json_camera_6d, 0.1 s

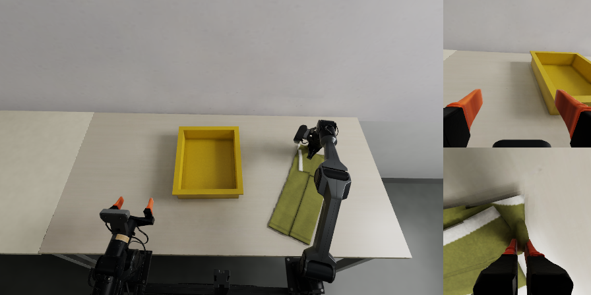R 427 3 1174, 9 35 93, 49 -83 27, 11. L -297 188 862, 7 -67 74, 100 3 -8, 100. Camera 996, 2 -56 -83
{"right": {"position": [0.427, 0.003, 1.174], "rotation": [-0.869, -0.430, 0.244, 0.487, -0.830, 0.271], "gripper": 0.011}, "left": {"position": [-0.297, 0.188, 0.862], "rotation": [-0.032, -0.740, -0.672, 0.997, 0.026, -0.076], "gripper": 0.100}}

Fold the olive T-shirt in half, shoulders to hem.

{"right": {"position": [0.431, -0.021, 1.158], "rotation": [-0.872, -0.436, 0.222, 0.479, -0.853, 0.209], "gripper": 0.000}, "left": {"position": [-0.297, 0.188, 0.862], "rotation": [-0.032, -0.739, -0.673, 0.997, 0.026, -0.077], "gripper": 0.100}}
